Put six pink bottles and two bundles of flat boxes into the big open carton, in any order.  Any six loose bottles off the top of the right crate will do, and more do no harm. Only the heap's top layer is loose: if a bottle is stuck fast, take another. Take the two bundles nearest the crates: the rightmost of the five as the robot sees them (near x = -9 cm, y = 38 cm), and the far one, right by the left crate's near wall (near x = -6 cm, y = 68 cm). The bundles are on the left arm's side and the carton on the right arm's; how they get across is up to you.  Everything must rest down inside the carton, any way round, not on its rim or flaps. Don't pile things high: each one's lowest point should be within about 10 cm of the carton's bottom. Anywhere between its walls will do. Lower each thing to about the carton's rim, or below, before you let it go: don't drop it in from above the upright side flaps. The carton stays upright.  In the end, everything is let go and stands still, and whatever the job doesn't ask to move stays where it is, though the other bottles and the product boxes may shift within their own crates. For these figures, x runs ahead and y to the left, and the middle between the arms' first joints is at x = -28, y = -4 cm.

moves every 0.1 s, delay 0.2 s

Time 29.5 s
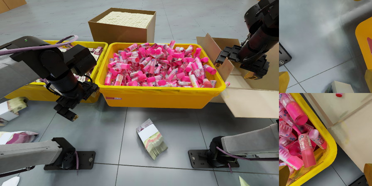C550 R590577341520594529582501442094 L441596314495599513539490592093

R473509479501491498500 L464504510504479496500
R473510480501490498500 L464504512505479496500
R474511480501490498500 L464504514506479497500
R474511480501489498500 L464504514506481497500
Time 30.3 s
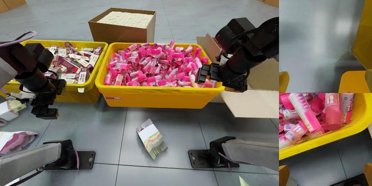C550 R571584329510594533595501468094 L415599317489599512488487598093

R477511483502488498500 L459506518507486500500
R481510485502490499500 L460504518508487501500
R481509486502490499500 L459503518508489501500
R481510486502489499500 L457503518508490502500
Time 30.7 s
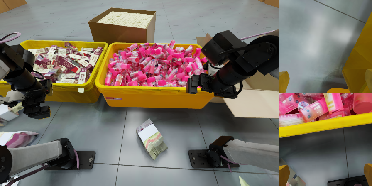C550 R559589323503594535599501488094 L400602319486599509464487592093

R480510485502489498500 L455501519508490503500
R480511485502489498500 L453499521509492504500
R479511485503489499500 L451497522510493505500
R480512486503490499500 L451497520510493505500
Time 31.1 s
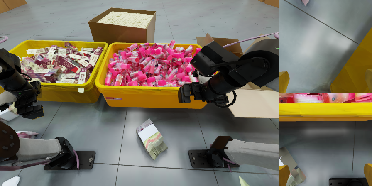C550 R552592318499594534600501503094 L389605320486599507452487587093

R478512486503489499500 L450498520509494505500
R476512486503489500500 L449498519509495505500
R475513486503490500500 L449499519508496505500
R475515486503491499500 L448499518508497506500
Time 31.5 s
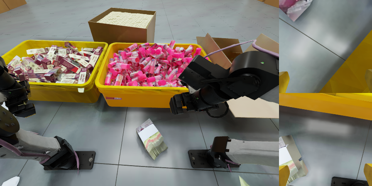C550 R543597313493594534598500519094 L375607322483598507443484581093

R474516486503491499500 L448499517508497506500
R474515487503492499500 L448499516508497506500
R474515488503493499500 L447499516508498506500
R473515488503493500500 L446499516507499507500
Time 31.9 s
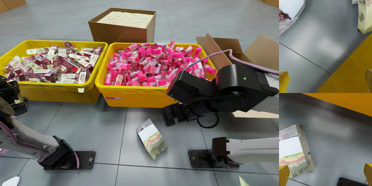C550 R533602306488594532594500535094 L359610324481598507437482575093

R474515488503494500500 L447499515507499507500
R474515487503495500500 L447499514507499507500
R475513488503496500500 L450499513506500507500
R479512490504497500500 L454498512506501506500
